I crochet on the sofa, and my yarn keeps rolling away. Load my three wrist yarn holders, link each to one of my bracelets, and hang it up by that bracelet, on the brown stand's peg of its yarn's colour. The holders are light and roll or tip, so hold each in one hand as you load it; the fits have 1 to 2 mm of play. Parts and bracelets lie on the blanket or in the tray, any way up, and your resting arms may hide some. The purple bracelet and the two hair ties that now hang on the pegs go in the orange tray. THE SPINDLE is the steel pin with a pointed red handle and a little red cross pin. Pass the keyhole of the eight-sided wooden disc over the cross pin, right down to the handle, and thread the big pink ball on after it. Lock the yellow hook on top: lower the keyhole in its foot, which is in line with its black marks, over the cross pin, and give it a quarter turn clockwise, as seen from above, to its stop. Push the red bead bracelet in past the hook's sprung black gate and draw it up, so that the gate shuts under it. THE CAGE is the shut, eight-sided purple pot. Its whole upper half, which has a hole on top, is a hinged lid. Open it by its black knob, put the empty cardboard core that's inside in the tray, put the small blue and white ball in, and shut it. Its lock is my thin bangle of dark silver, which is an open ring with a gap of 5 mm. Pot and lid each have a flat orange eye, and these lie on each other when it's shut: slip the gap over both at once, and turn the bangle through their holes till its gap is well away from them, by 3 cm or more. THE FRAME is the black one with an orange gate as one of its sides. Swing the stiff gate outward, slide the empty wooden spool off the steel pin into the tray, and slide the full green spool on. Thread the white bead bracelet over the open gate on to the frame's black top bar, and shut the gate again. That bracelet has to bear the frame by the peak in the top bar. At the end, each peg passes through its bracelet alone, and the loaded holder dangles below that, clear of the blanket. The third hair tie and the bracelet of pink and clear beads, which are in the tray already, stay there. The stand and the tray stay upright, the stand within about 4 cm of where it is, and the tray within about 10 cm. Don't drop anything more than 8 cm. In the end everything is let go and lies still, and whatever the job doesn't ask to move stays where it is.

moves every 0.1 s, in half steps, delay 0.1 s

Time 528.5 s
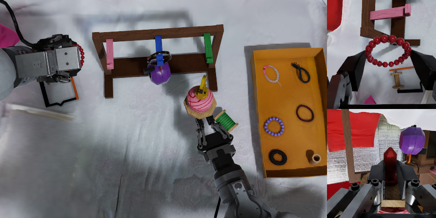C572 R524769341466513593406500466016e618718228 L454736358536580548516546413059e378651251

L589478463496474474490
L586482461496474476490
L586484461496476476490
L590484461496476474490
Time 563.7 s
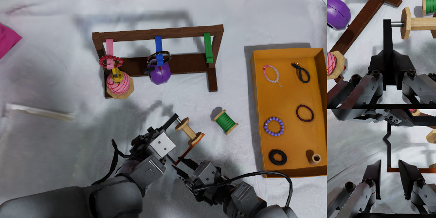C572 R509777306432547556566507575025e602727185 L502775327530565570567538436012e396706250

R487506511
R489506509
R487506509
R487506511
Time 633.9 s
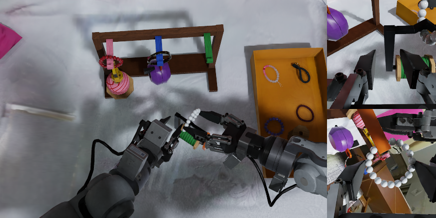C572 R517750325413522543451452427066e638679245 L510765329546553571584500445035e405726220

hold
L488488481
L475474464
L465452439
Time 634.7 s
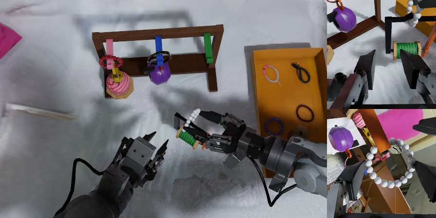C572 R517750325413522543452452427066e638679245 L502756317546554571584500446035e394716212

hold
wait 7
R502500504500504500490
R503500508500508500490
R505498510500512500490
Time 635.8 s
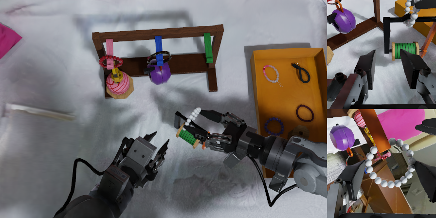C572 R517749326414522545450452428066e638679245 L502756317546553571584500445035e393715213

R505498510498516500490
R509498515498522500490
R508496519500524502490
R510496523500528502490
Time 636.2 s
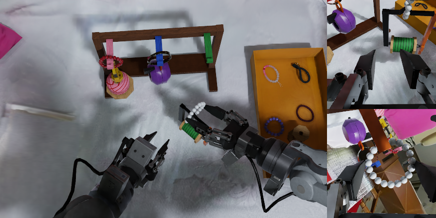C572 R519749331421522557440452435066e639680244 L502756317546553571584500445035e393715213

R512496525498532500490
R508494525498534502490
R506492525500534502490e489536493
R508494525500532500490e485544493
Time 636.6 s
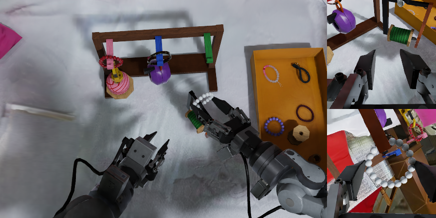C572 R523748337435522572428452450066e638682243 L502756317546553571584500445035e393715213

R510494525500534502490
R510492529500534502490
R506494525500532502490
R508492525500530502490e468554497
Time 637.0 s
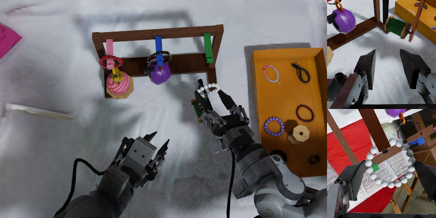C572 R527747344458522588417452472066e633691244 L502756317546553571584500445035e393715213

R506496521500526500490e467560489
R508498519500522502490
R507498517500520502490
R507500513500516500490
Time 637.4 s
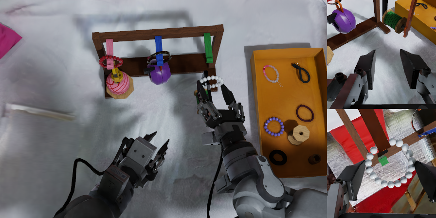C572 R529746348473522594414452486066e628699244 L502756317546553571584500445035e393715213

R501500508500510500490e479538482
R502500504e488530477
R504504500
hold
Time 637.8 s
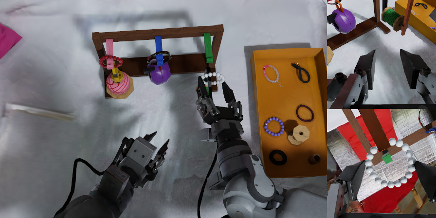C572 R530746350480522596413452493066e624705243 L502756317546553571584500445035e393715213

hold
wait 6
R499500508
R499500514
R500500526500498500490
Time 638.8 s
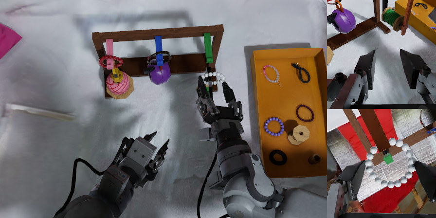C572 R530746351481522596413452494066e624706243 L502756317546553571584500445035e393715213

R499500534e489516491
R502498546e483522492
R502500548
R502502552
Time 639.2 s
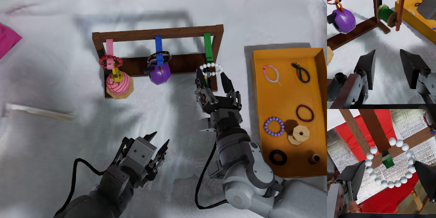C572 R529747358480522595413452492066e621708243 L502756317546553571584500445035e393715213

R497502554
R498506542
R501510530e484516499
R503516514e489518489
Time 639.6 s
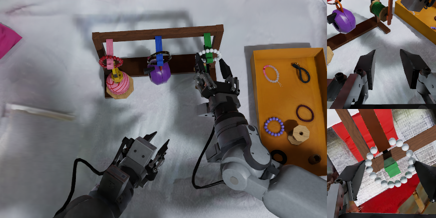C572 R528748366480522595413452492066e618709246 L502756317546553571584500445035e393715213

R504518504
R502514500
R500510502
R498504502
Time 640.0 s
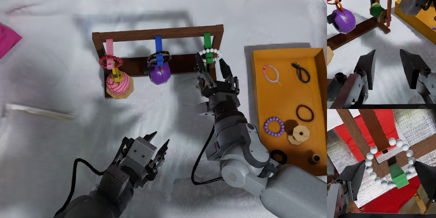C572 R529751368480522595413452493066e616712245 L502756317546553571584500445035e393715213

hold
R498500498500498500516
R498500498500498500516
R500500498500500500514
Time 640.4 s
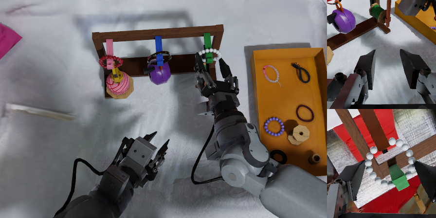C572 R529751368480522595413452493066e616712245 L502756317546553571584500445035e393715213

R500500498500500500505
hold
hold
hold
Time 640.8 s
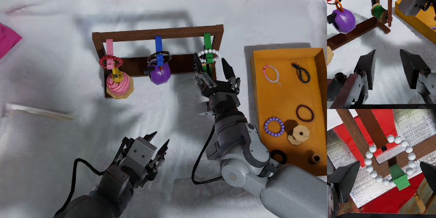C572 R529751368480522595413452493080e616712245 L502756317546553571584500445035e393715213

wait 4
R502500480
R504498458
R503498436
R502496428
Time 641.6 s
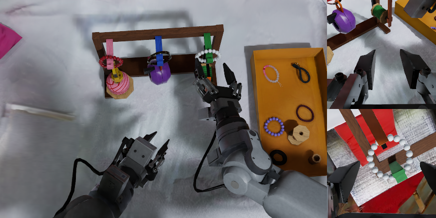C572 R530750363480522596412452493080e618711242 L502756317546553571584500445035e393715213

R499496440e516508453
R503492440e518508449
R513486439
R515484443
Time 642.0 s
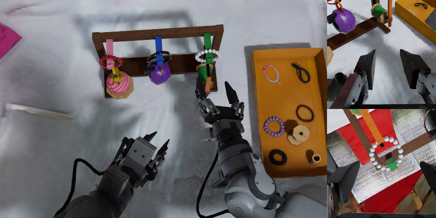C572 R530750352479522595412452492080e622712235 L502756317546553571584500445035e393715213

R505490466
R506490474e509500471
R512488475e511500467
R514488475
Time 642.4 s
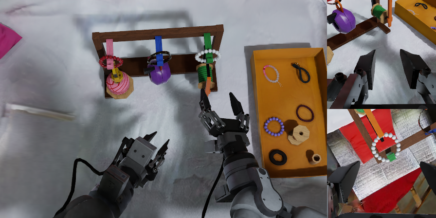C572 R533747343479522595413452492080e626710229 L502756317546553571584500445035e393715213

R510488481
R507490485
R507490487
R507492489e504502476
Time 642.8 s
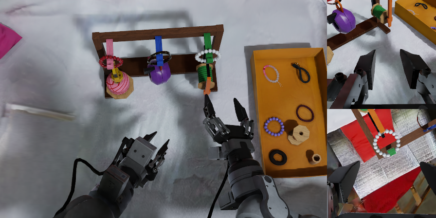C572 R535745339479522595413452492080e628709225 L502756317546553571584500445035e393715213

R507492489e502504474
R507494489
R505494492
R504498496
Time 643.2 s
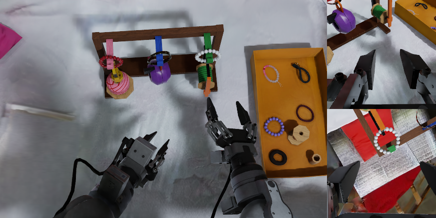C572 R536744336479522595413452492080e629709222 L502756317546553571584500445035e393715213

hold
hold
hold
hold
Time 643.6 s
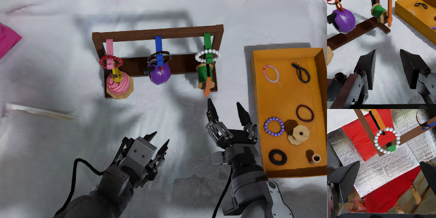C572 R536743336479522595413452492080e629709221 L502756317546553571584500445035e393715213

hold
hold
hold
hold
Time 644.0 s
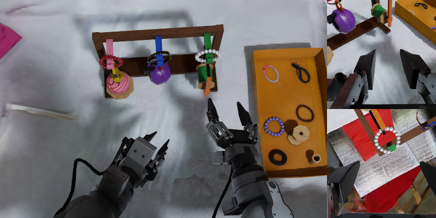C572 R536743336480522595413452492080e629709221 L502756317546553571584500445035e393715213

hold
hold
hold
hold
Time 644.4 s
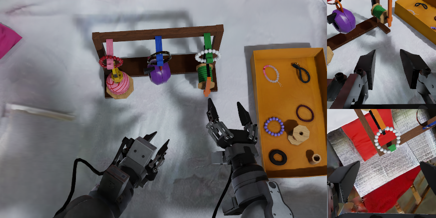C572 R536743336480522595413452492080e629709221 L502756317546553571584500445035e393715213

hold
hold
hold
hold
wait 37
done
